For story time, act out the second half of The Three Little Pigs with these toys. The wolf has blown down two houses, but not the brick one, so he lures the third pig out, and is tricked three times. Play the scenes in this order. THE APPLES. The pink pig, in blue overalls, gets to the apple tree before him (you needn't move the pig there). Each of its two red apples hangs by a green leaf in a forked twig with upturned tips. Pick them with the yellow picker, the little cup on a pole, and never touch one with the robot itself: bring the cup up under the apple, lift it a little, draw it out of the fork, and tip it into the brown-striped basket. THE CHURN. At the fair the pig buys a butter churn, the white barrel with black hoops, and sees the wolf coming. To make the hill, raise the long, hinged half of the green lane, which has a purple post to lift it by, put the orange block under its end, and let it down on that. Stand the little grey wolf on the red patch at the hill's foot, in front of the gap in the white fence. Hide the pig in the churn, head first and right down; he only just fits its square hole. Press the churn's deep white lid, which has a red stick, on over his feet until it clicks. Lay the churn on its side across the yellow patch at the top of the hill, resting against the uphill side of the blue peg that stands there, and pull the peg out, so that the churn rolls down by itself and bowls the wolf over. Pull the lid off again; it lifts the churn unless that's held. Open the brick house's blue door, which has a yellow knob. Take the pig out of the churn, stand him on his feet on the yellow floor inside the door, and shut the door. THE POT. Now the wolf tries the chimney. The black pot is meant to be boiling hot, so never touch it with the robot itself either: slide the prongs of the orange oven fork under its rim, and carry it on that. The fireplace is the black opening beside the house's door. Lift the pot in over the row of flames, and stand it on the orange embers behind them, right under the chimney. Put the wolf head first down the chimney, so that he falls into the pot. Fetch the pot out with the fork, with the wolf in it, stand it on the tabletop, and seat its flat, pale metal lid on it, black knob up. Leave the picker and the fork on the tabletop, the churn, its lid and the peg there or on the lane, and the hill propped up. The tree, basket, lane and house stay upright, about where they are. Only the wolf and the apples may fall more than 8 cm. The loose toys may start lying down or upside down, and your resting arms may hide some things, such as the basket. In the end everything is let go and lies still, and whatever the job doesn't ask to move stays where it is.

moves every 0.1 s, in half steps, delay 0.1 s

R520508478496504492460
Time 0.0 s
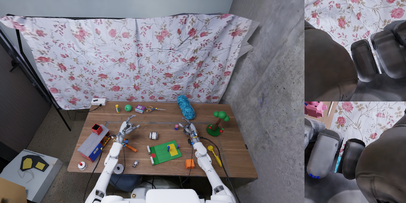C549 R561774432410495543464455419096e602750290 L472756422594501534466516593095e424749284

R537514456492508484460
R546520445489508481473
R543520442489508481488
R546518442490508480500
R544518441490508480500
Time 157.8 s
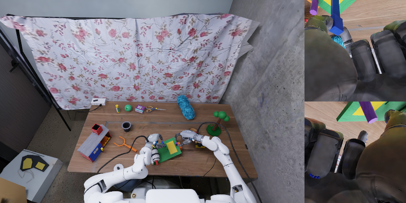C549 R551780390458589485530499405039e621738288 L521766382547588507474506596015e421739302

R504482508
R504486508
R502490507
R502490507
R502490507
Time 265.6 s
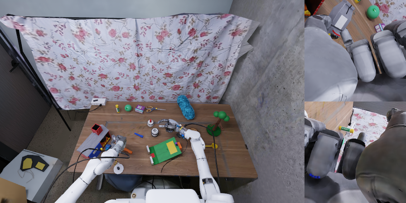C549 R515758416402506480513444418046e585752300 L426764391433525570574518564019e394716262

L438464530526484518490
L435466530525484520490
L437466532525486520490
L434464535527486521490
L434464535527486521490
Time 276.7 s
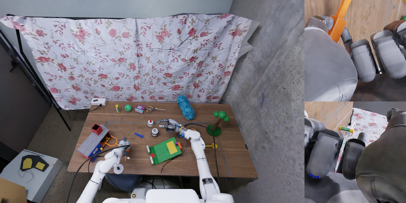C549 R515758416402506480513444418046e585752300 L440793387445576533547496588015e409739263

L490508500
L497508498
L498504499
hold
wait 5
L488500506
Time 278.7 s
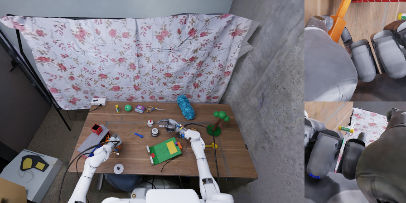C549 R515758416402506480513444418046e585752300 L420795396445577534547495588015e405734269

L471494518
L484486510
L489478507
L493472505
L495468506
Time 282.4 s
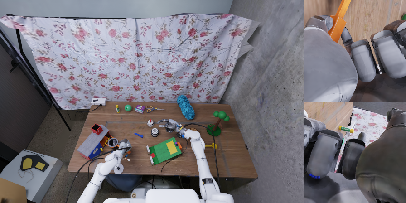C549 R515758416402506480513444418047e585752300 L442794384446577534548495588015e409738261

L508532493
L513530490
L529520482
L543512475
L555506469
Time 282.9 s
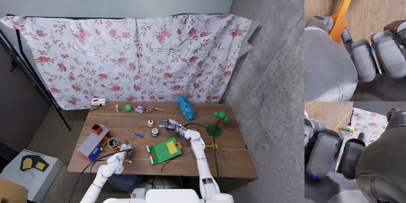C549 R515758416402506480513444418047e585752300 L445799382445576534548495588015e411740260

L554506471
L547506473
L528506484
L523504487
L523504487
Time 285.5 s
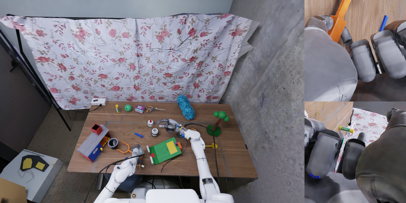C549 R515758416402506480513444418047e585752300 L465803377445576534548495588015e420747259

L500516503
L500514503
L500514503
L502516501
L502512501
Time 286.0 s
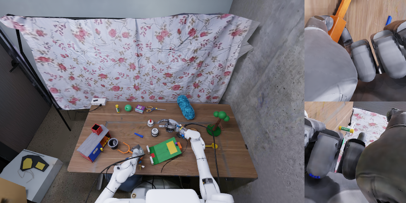C549 R515758416402506480513444418047e585752300 L465807378445576534548495588015e421748260

L500506500502500501530
L499502502502500501530
L501502498500500500520
hold
hold
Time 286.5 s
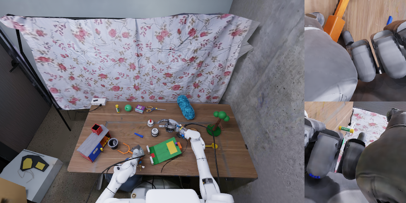C549 R515758416402506480513444418047e585752300 L465808378445576535548494588038e421748259

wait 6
L507464491
L515428478497500498500
L492436468497496490500
L458464459496492486500
L440484447491488485500
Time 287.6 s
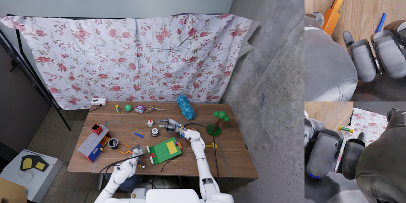C549 R515758416402506480513444418047e585752300 L465798371450581530545495589039e418746255

L458488469495492493500
L457492471495494493500
L454494458493492487500
L437494450493488487500
L455496467495492491500
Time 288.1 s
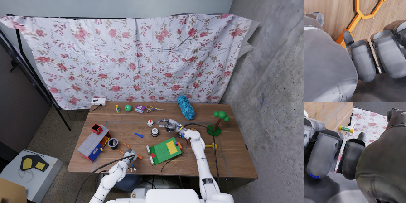C549 R515758416402506480513444418047e585752300 L455796362457588522538495592039e414739244

L455496467493492492500
L451494459493492487500
L442494454493490487500
L452498467493492492500
L461498472495494493500e490472474
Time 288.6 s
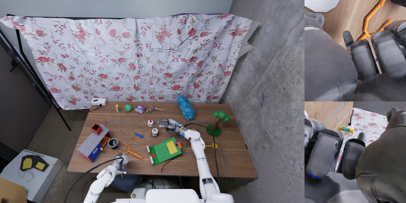C549 R515758416402506480513444418047e585752300 L444795351466593513531498595039e412731233

L467496474496494492500
L467500474495494493500
L473498479497496495500
L477498484497496498500
L481498488497496498500
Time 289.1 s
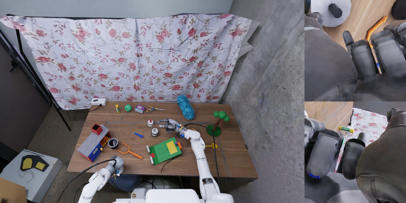C549 R515758416402506480513444418047e585752300 L438795346472596509527499596039e411727228

L486498489
L486498489498498496500
L487498490
L485500490500498497500
L492500494
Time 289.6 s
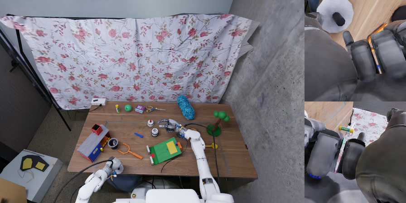C549 R515758416402506480513444418047e585752300 L435795343475597507525499597039e411725226

L494500498
hold
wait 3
L509510517
L518522532
L520530536
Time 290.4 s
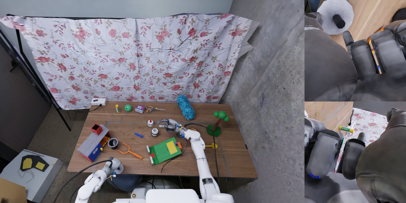C549 R515758416402506480513444418047e585752300 L435797345475597507525500597039e411726227

L515532530
L505530519
L500526513
L495524506
L495524503
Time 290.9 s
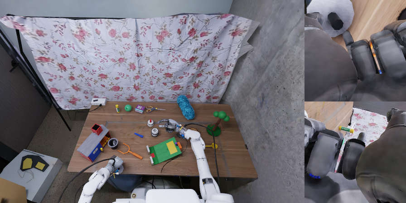C549 R515758416402506480513444418047e585752300 L437804349475597507525500597039e411730232

L498516503499500502460
L500506503498500499460
L499498504500500500490
L498498503500500500490
L498498503502500501490
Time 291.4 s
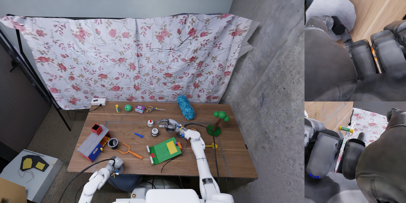C549 R515758416402506480513444418047e585752300 L436806349476597506525500597013e411731233

L498482503
L500464503
L502454501
L500454500
L498472499
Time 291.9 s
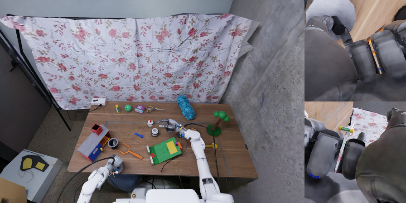C549 R515758416402506480513444418047e585752300 L436800350476597506524500597013e410730233

L499490502
hold
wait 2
L492470529
L483440558
L469424585
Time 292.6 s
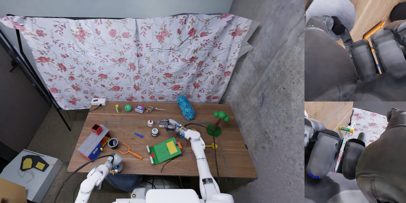C549 R515758416402506480513444418047e585752300 L436795352476597505525501597013e408728236

L466428588
L468442582
L472456575
L476466565
L476470565
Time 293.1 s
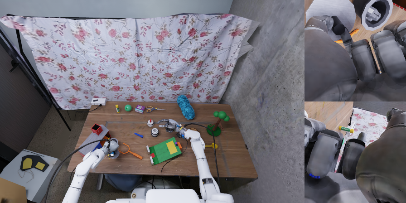C549 R515758416402506480513444418047e585752300 L429781371476597506525500597013e400726254

L477474568503500502490
L477476568
L479486565
L480494561
L483498550501502498490e493480545
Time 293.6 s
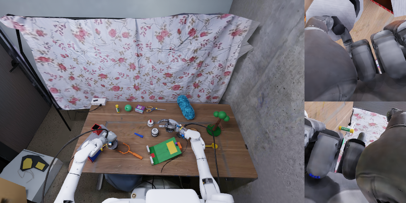C549 R515758416402506480513444418047e585752300 L423776387475596507525499597013e397722268

L488498541e494482536
L486500530
L495508519
L499512512
L498516506
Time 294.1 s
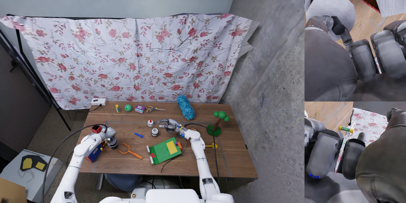C549 R515758416402506480513444418047e585752300 L421777394475597508526499597013e396719276

L498514506
L499514507
L499514507
L501512506
L500506503
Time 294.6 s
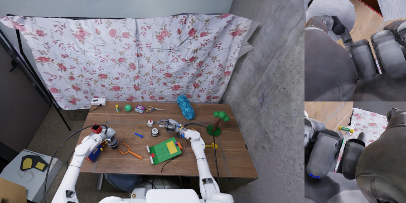C549 R515758416402506480513444418047e585752300 L420780396475597508526499597013e397720277

L500502503
hold
hold
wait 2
L502506501505498497490
L503514502509496492490
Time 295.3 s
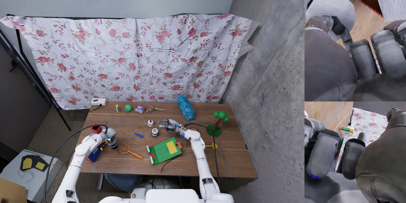C549 R515758416402506480513444418047e585752300 L420781396476597509525497597013e397721277

L502522497505496494490
L499524494
L500520497
L500520497
L500516497
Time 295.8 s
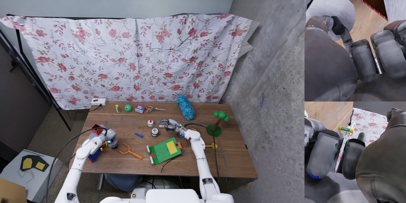C549 R515758416402506480513444418047e585752300 L421785396478597512524493597013e398723275

L498514499
L500516500
L500514500
L500506500500500500533
L498504499498500499533
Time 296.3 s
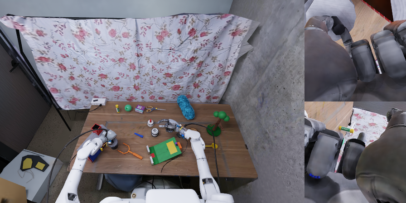C549 R515758416402506480513444418047e585752300 L421788396478597512524493597016e399724275

L498504499498500499523
hold
hold
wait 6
L504470498
L508438496
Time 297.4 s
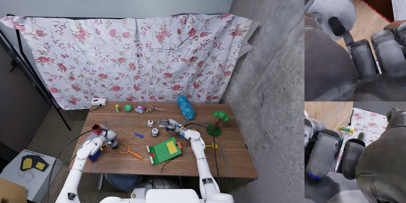C549 R515758416402506480513444418047e585752300 L421787396479597510523495597041e398723275

L488420499
L468422498
L446428498
L432432500
L424434499
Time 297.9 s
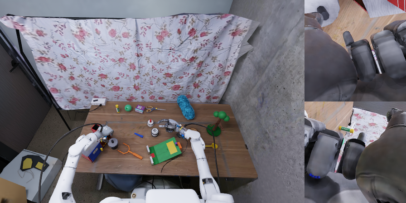C549 R515758416402506480513444418047e585752300 L416770395480597511524494597041e395717275

L426434500
L453458501
L480484502
hold
hold
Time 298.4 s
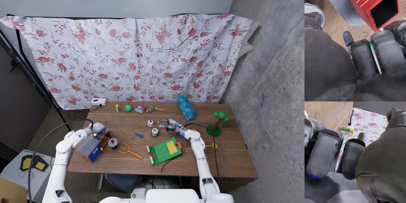C549 R515758416402506480513444418047e585752300 L405760395479597511524494597041e393710276

hold
hold
hold
hold
hold
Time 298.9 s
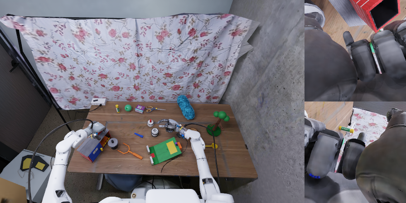C549 R515758416402506480513444418047e585752300 L405760395479597511524494597041e393710276

hold
hold
hold
hold
hold
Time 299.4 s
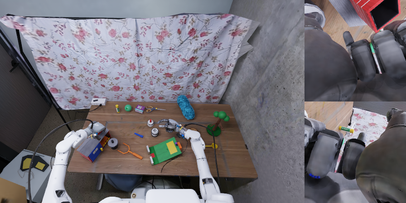C549 R515758416402506480513444418047e585752300 L404760395479597511524494597041e393710276

done
